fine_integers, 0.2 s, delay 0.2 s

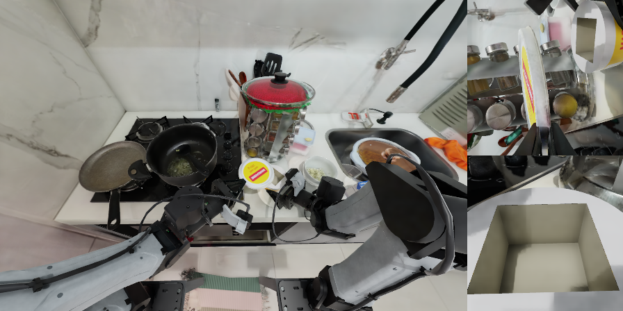R 328 -179 14, 69 62 -37, 68 -74 2, 91. L 266 -32 141, 64 -74 -20, -13 15 -98, 8. Camera 59 -3 554, 60 -2 -80, -1 -100 1
32751,-17923,1368,-21525,-8541,-14734,9065,26617,-3237,14117,-7499,20045,-16340,813

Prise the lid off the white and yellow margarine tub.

32064,-17984,1474,-21104,-8653,-14534,9820,23750,2038,10631,-9002,22695,-13852,0
